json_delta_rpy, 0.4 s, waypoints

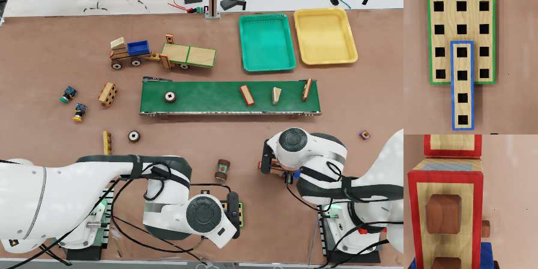R 141 -299 80, -6 -25 -97, 98 -20 -1, 53. L -24 24 177, 0 0 -100, -100 -1 0, 54. Camera -22 4 1024, 31 4 -95, 1 -100 -4

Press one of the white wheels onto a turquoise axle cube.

{"right": {"position": {"x": -1.1, "y": -0.2, "z": 25.1}, "grip": 0.14}, "left": {"position": {"x": 106.3, "y": 34.6, "z": -6.2}, "rotation": {"roll": 0.3, "pitch": -0.3, "yaw": 14.0}, "grip": 0.84}}
